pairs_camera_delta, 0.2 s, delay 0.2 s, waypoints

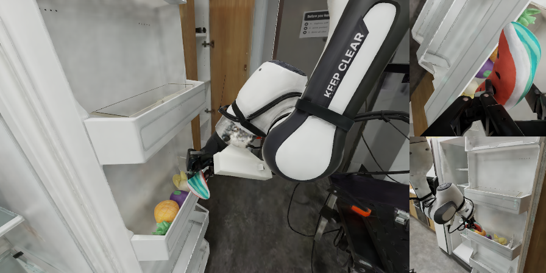R -20 113 491, -47 68 56, -86 -21 -47, 42. Camera 521, -3 -89 -45

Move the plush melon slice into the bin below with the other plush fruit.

position x=-57 y=+28 z=+39 rotation rx=+2.0 ry=-2.3 rz=+8.8 grip=-39
